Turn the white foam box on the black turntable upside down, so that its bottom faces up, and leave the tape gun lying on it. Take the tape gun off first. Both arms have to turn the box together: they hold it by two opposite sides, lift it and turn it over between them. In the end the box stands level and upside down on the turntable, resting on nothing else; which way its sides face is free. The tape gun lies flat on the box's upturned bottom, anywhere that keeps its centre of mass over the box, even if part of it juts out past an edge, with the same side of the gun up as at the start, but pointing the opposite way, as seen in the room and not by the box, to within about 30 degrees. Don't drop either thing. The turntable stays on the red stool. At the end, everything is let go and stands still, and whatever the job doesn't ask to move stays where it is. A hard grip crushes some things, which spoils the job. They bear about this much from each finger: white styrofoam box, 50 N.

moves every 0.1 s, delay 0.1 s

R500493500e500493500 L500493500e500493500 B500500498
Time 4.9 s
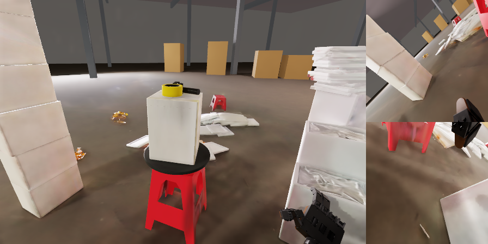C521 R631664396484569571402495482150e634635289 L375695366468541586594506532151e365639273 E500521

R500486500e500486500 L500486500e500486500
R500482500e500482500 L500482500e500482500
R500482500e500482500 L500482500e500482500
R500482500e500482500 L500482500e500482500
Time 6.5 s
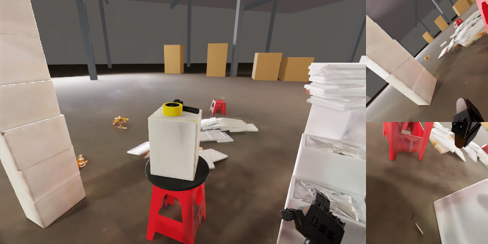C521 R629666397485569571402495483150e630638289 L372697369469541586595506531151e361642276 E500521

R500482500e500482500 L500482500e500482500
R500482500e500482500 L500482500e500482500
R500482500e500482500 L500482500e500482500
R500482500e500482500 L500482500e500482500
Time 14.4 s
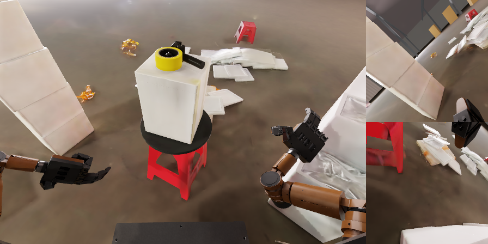C546 R625657397484569571402495482150e628629290 L369688367468541586594506532151e359633274 E500546

B520490507
B520490507
B520489507
B520489507
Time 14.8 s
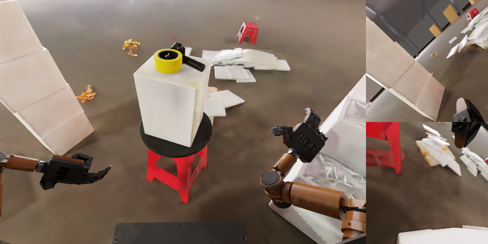C546 R631659394485569571402495483150e633631287 L375690366469541586595506532151e364635273 E500546

B520489506
B520490507
B520490507
B519490507
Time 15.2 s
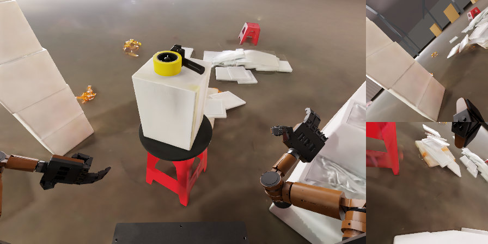C546 R629664395484569571402495482150e632636287 L373695365468541586595506532151e363640272 E500546

B519490507
B519490507
B520490507
B520490507
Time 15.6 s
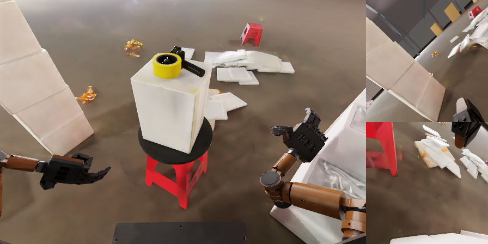C546 R630658394485569571402495483150e632630286 L374689366469541586595506531151e363634273 E500546

B520490507
B520490506
B520490506
B520490507
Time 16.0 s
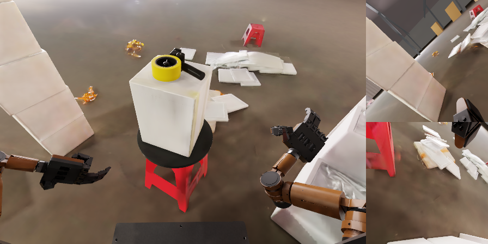C546 R629660393485569571401495484150e630632286 L372691367469541586595506531151e361636274 E500546

B520490507
B520489507
B520489507
B520489507
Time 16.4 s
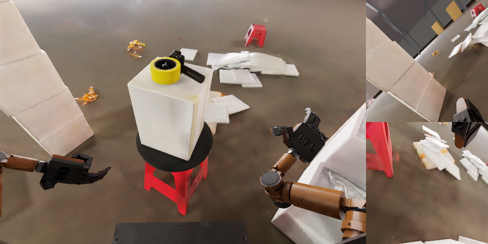C546 R630660392485569571401495484150e631632285 L374691367470541586595506530151e362636274 E500546

B520490507
B520490506
B520490506
B519490507
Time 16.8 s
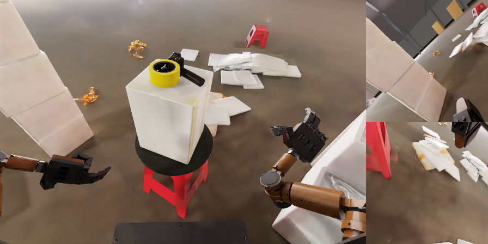C546 R628660393485569571402495483150e630632285 L372691366469541586595506531151e361636272 E500546

B519490507
B519490507
B520490507
B520490507
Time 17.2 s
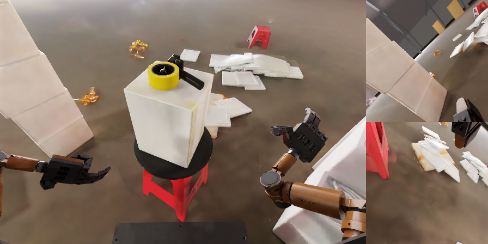C546 R630659392485569571402495483150e631631284 L373690365469541586595506531151e362635271 E500546

B520490507
B520489507
B520489507
B520489507
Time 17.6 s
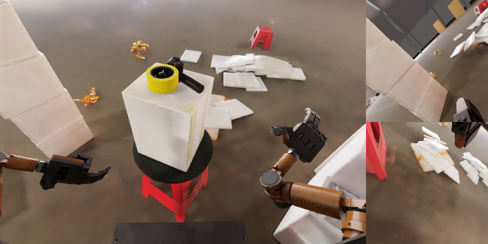C546 R629660392485569571401495484150e630631284 L373691366469541586595506531151e361636272 E500546

B520490506
B520490507
B520490507
B519490506
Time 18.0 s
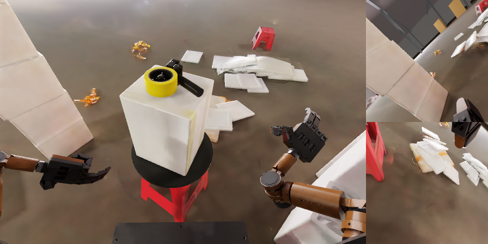C546 R629659391485569571402495483150e630631284 L372690364469541586595506531151e361635271 E500546

B519490507
B519490507
B515492505
B511494504
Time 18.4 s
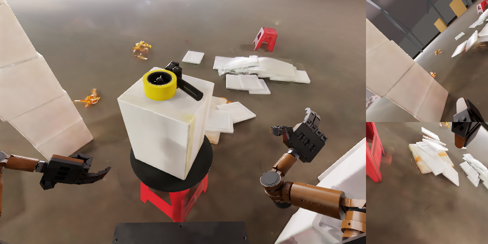C546 R631659394485569571402495483150e633630286 L375690366469541586595506531151e364635273 E500546

B507496503
B504497502
hold
hold
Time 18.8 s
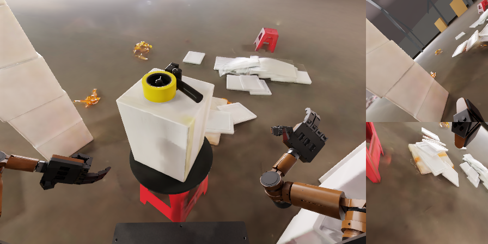C546 R626658396485569571402495483150e628630288 L370689368469541586595506531151e359634275 E500546

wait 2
R500494499499497499500
R500489499498494499500
R500478497495488497500
R499467495493482495500
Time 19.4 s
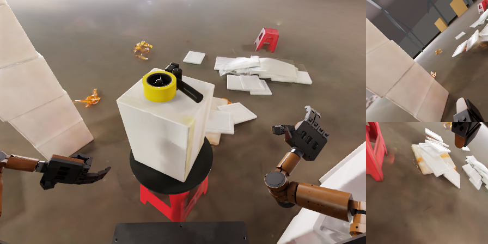C546 R625654396481572567403497476150e636628285 L370689368469541586595506532151e359634275 E500546

R499458492492476494500
R499454490491472493500
R499450487491468492500
R498448486491466490500
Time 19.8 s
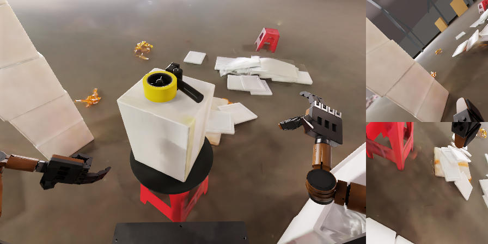C546 R624637393466582546419500441150e668615278 L370689368469541586595506531151e359634275 E500546

R497447482493466489500
R495449479495466488500
R489453478497468487500
R484456479499469487500
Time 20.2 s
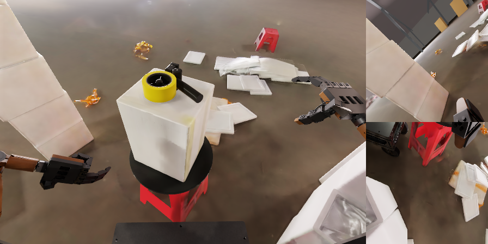C546 R621614385461590519459502409150e697572278 L370689368469541586595506531151e359634275 E500546

R475460483500470487500
R468464487500471485500
R458464492499472485500
R453463498499473485500
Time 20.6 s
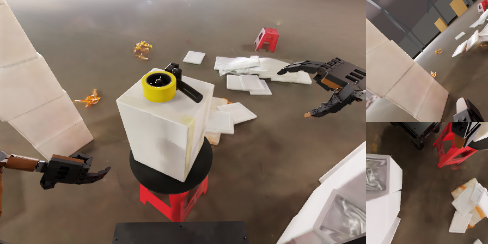C546 R608597377474596502505503400150e695531290 L370689368469541586595506531151e359634275 E500546

R447463500500475487500
R444466502501479488500
R441471500500482489500
R439473499500484490500
